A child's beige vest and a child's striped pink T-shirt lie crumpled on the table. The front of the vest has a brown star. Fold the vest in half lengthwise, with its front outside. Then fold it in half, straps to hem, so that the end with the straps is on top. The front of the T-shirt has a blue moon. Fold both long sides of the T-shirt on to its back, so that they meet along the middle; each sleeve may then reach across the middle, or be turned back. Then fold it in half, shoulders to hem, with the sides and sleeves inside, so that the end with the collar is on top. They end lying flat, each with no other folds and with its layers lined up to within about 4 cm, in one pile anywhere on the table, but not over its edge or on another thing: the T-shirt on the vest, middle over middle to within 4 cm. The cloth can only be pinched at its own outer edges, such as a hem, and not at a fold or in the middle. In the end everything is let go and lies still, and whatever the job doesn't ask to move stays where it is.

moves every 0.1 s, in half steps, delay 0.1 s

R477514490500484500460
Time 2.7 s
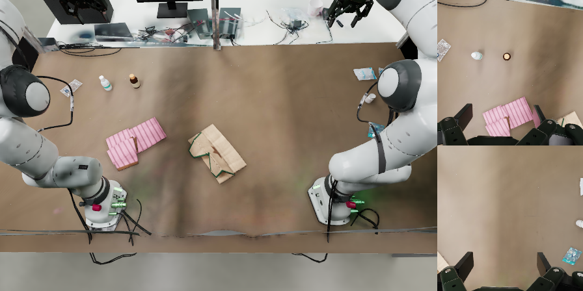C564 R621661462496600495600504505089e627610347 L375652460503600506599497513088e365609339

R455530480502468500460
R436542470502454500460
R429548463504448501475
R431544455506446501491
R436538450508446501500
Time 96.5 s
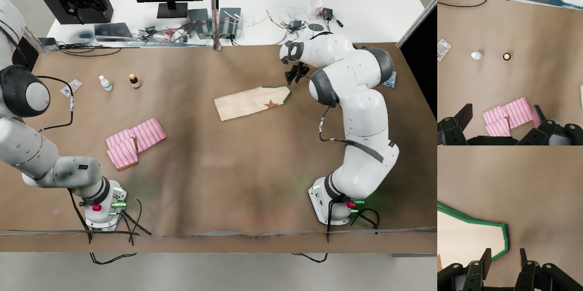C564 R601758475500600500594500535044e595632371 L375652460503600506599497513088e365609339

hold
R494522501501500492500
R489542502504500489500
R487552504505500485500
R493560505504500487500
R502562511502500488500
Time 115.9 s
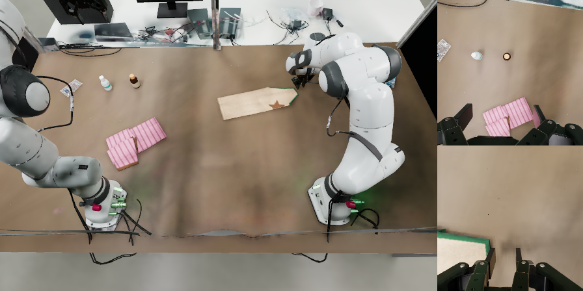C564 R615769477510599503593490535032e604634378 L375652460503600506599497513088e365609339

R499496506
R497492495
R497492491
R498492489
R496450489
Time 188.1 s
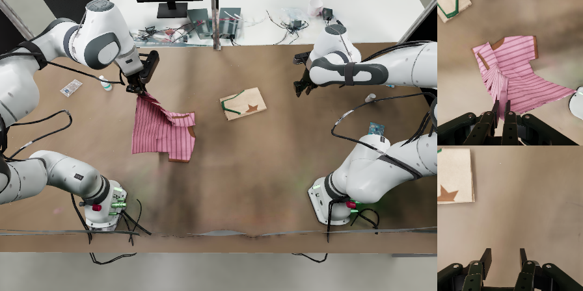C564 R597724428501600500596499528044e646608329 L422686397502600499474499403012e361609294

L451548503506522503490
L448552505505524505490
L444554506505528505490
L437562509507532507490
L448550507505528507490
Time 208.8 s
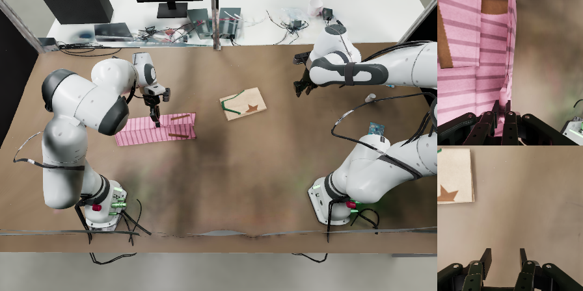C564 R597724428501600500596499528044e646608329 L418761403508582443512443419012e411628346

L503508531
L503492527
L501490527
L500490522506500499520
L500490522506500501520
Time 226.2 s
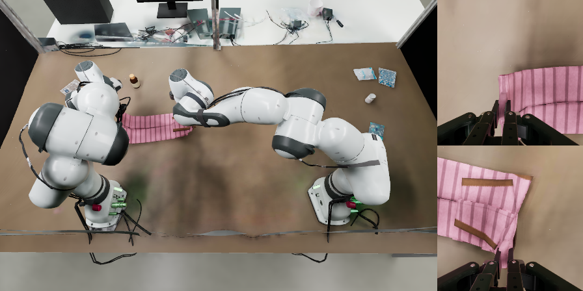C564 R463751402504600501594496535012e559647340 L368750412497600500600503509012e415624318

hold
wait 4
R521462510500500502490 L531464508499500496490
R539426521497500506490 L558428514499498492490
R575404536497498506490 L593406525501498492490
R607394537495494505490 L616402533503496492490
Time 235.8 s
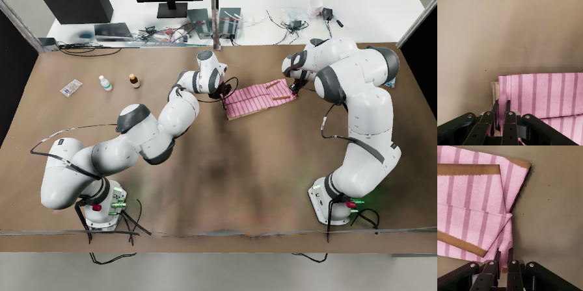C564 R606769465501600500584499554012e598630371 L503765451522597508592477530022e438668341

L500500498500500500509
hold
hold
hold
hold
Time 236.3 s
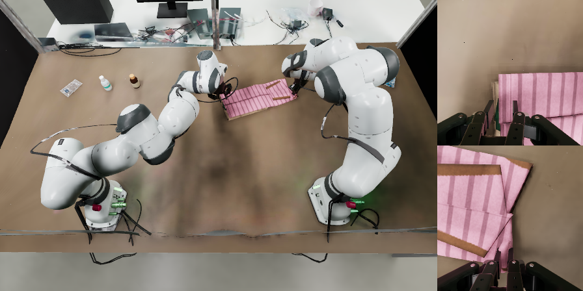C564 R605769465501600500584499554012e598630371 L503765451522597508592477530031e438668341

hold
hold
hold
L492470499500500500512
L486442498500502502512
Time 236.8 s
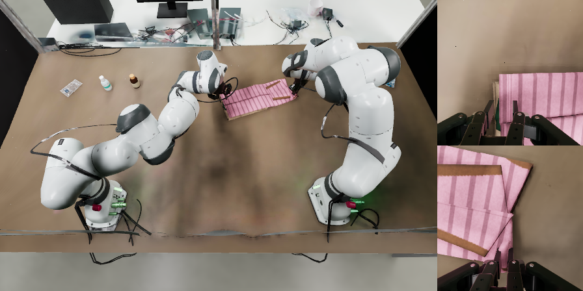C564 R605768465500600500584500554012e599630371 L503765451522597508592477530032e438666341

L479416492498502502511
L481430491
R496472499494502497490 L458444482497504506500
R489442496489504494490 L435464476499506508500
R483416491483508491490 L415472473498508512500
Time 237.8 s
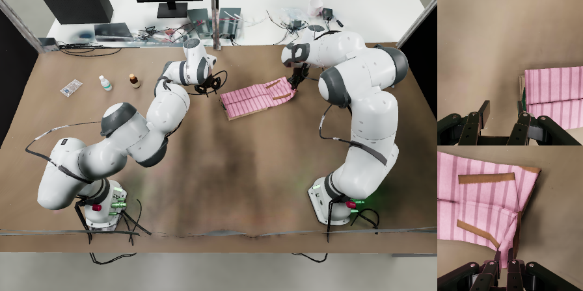C564 R600754462502600491586503552012e599625365 L486749447517598506595482525043e435653333

R481430493491510482490 L430478473498508510500
R477428490491510480490 L425478475498510510500
R470420485492512478490 L415476473498510512500
R477434490493510481490 L435478478499508508500
R472434489497510481490 L435476476499508508500
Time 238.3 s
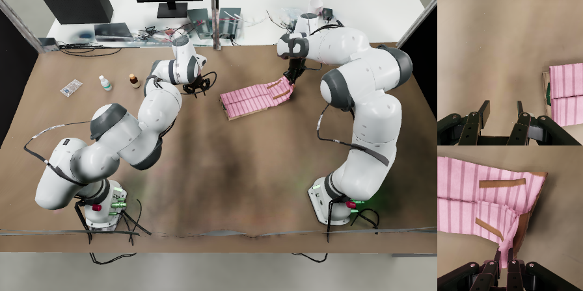C564 R593741460507599485588501548012e598623361 L471745442512599504597487521043e433646328

R470436487498510479490 L429474475498510510500
R462430483498512477490 L419472473500512512500
R472440487498510479490 L437476479500510510500
R466442488500510478490 L437474479501510508500
R462444487502512476490 L431474478498510510500
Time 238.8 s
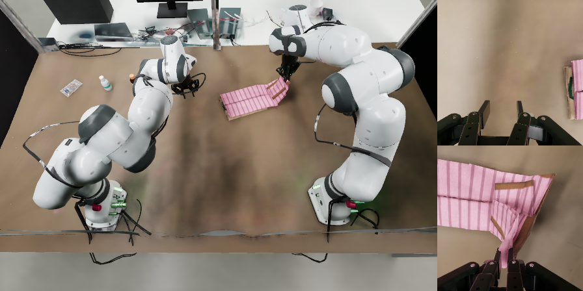C564 R582731456513598484589496545012e597621356 L456741437508600502598492516043e429640323

R452440483503512474490 L421470478498512510500
R464450487502510476490 L438474483499510508500
R459452489504510476490 L438472483501510506500e484478477
R457454488505510474490 L432470482501510508500e482476474
R448452485507510475490 L422466480501512508500
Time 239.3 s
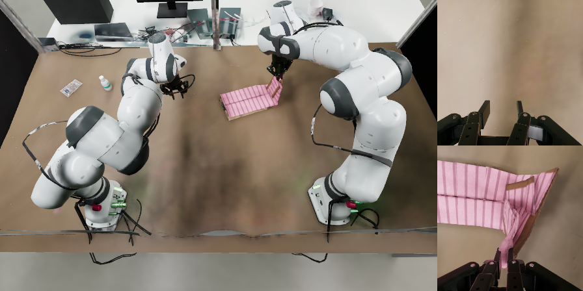C564 R570724451519597483590489541012e594620353 L442738433504600500599496511043e426635319

R461462491506510477490 L440472485501510508500
R453468492507510475490 L440470485501510506500
R449474491507510473490 L436470484501510506500
R439476491509510471490 L424466482503512507500
R453484500509508473490 L441470488503510505500
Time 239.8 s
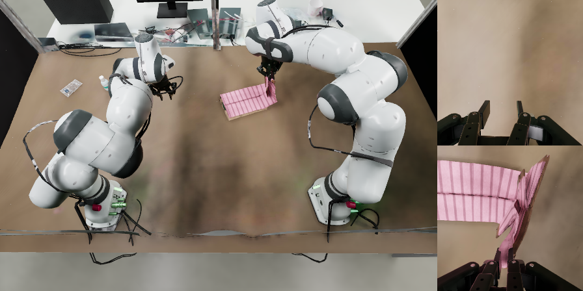C564 R559718446524596484591484538012e591620351 L429734429501600499600499506043e423632315

R447494501509508471490 L441468488504510503500
R443500502510510469490 L437468489504512503500
R433504500512510468490 L425464489504512503500
R448504507512508470490 L442468496504510503500
R444512506512510470490 L440466495504510503500
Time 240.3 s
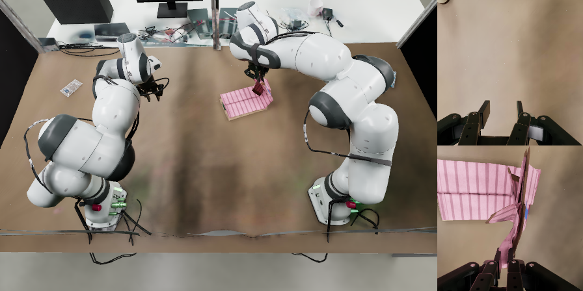C564 R546716440530594485590477536012e585624349 L415731424501600498600499501043e419628310

R442518504513510470490 L436466495503510505500
R433522500514512468490 L426462493505512505500
R448520505513510472490 L443466498505510505500e479484482
R446530505513510472490 L469472505505508505500e484488489
R444538504515510472490 L492478511505506505500
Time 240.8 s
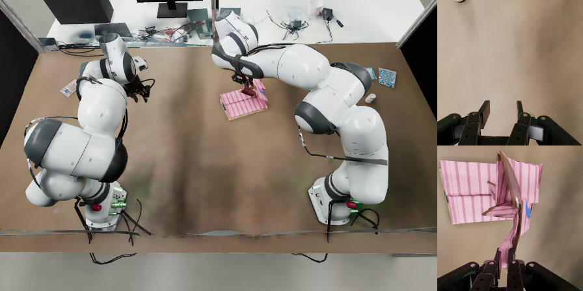C564 R534719436538592488589467532012e576631349 L402728420501600498600499496043e416625307

R435546501515512470490 L505480519505504505500
R448540505515510474490 L504480523505504505500
R448552505515510474490 L502478525507502505500
R448562505516510477490 L502478525507502505500
R445572500516512477490 L504480523505502505500
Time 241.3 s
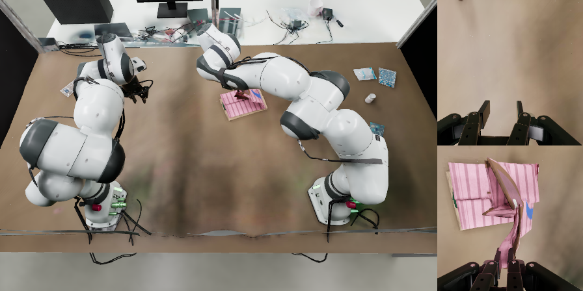C564 R522727433547588491586457527012e567641351 L401727420500600498600500495043e415624306

R457560502514510480490 L507482518
R463562504513510482490 L506488513
R467564504513510484490 L503494507
R469570503511510486490
R471578501511510486490
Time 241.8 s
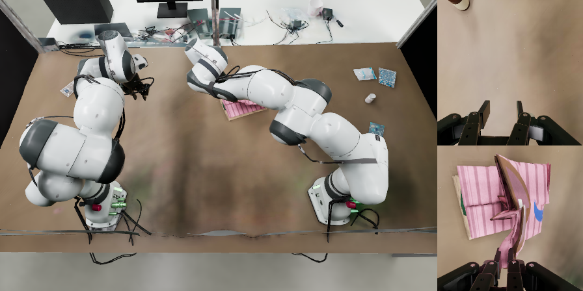C564 R515736432552585495584450523012e562651352 L402725422499600500600501493043e415624306

R475580502510510488490
R479576502510510490490
R485568505508510491490
R488550508507508493490
R488544508507508493490
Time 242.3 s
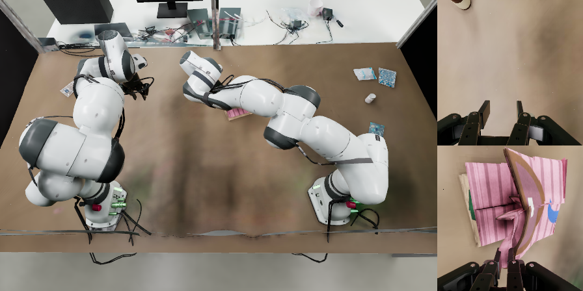C564 R512746430555583497582446520012e558659353 L402725422499600500600501494043e414624306

R490540508507508495490
R491540506507508495490
R493540507507508495490
R491542506507508495490
R491544506507508495490
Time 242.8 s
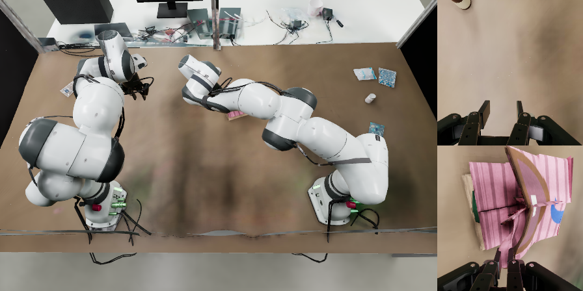C564 R511750430556583497581445519012e557663353 L402725422499600500600501494043e414624306

R491544506507508495490
R492540509505508495490
R494534509505508497490
R496528509505508497490
R499524506505508497490
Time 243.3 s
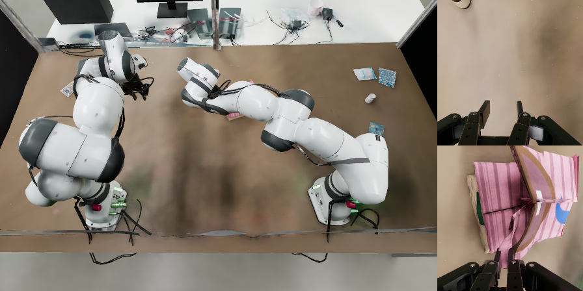C564 R509753430557582498581445518012e556665354 L402725422499600500600501494043e414624306

R499522506505508497490
R499522504505508497490
R499520504503506496490
R495512505
R493502503
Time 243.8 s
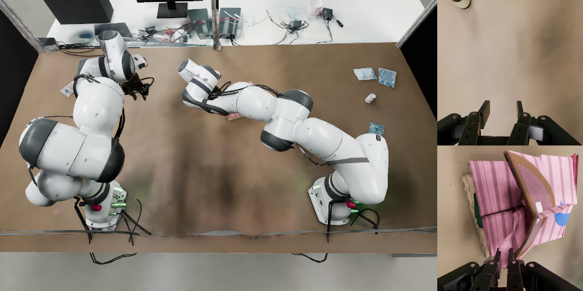C564 R510756431558582497581443514012e556668355 L402725422499600500600501494043e414624307

R491494503
R494490499
R496490497
R500494498
R504496499
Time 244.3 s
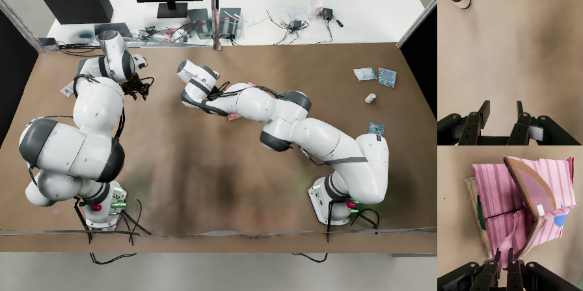C564 R509756431558582498581443514012e556670356 L402725422499600500600501494043e414624307

R504498499
R504498499
R504498499
R503498496
R503498496
R503498496
R503498496
R503498496
R503498496
R500496498
R500496498
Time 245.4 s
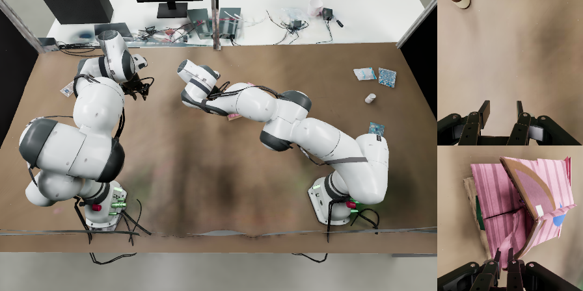C564 R509756431558581497581443514012e556670356 L402725422499600500600501494043e414624307

hold
hold
hold
hold
hold
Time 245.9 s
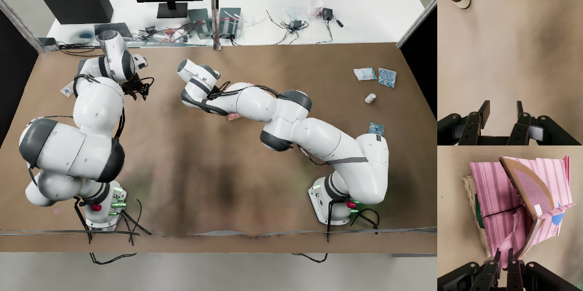C564 R510755431558581497581443514012e556669355 L402725422499600500600501494043e414624307

R499502504
R497502504
R497502504
R497502504
R497502504
R498502489
R498502475
R500502464
R502498456
R502496456
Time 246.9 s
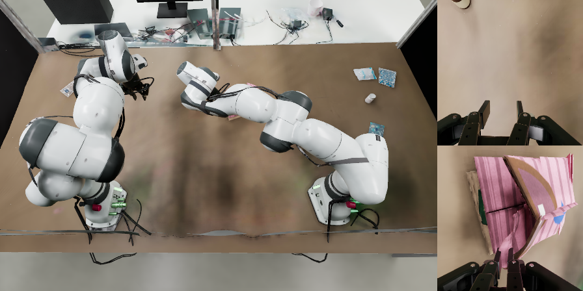C564 R509757427558582497581443515012e555667353 L402725422499600500600501494043e414624307

R501496462
R501496470
R504498480
R503498484
R500500486
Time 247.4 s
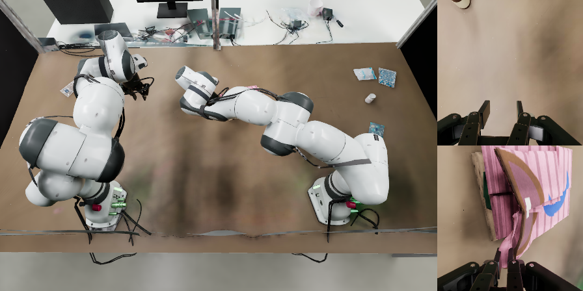C564 R508756422558581497581443516012e555663349 L402725422499600500600501494043e414624307

R499500484
R497500481
R497498483
R498498487
R499496494
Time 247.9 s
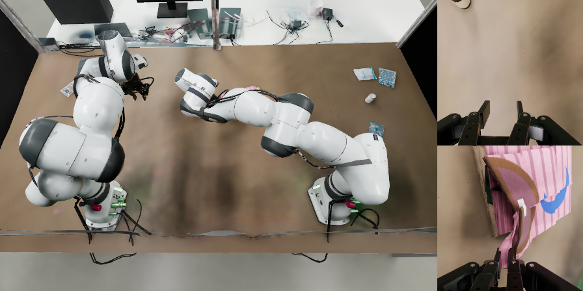C564 R508757419558581497580443516012e555662348 L402725422499600500600501494043e414624307

R501496496
hold
hold
hold
hold
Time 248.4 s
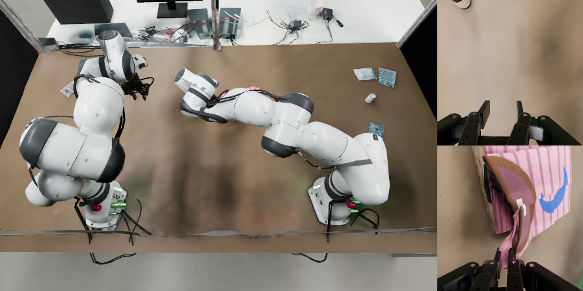C564 R508757419558581497581443515012e555662347 L402725422499600500600501494043e415624306

hold
hold
hold
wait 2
R497500516
R497500528502498502490
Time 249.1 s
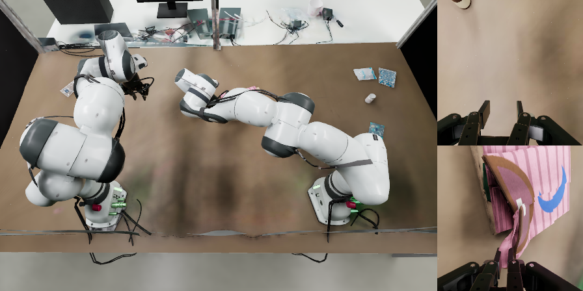C564 R508756418558582497581443514012e555661347 L402725422499600500600501494043e415624306

R495500542501498504490
R491502549
R491502541
R489504541497496504490
R487510538497496504490
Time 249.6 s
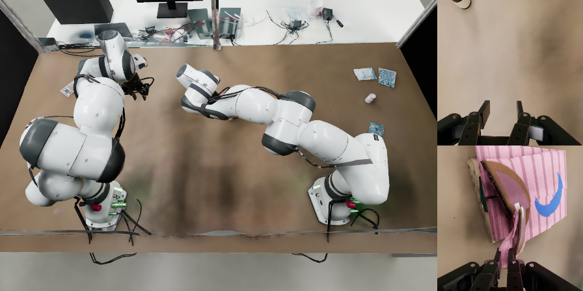C564 R508755423556583498583445511012e556661349 L402725422499600500600501494043e415624306

R488514534496494501490
R489516528496494501490
R489518528496492499490
R489518527494492499490
R489516528494492499490
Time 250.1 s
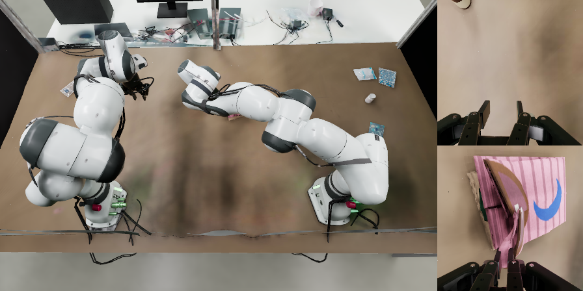C564 R507754428554584498584447510012e556663352 L402725422499600500600501494043e415624306

R491514529494492499490
R493514525494494499490
R495512517494494499490
R494512511494494499490
R495512507492492497490
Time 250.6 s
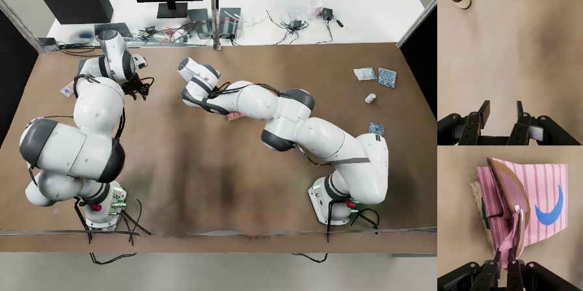C564 R507755431552585499585448510012e556666354 L402725422499600500600501494043e415624306

R495512505492492497490
R497512506494492497490
R492510509496494499490
R486502510
R481492507
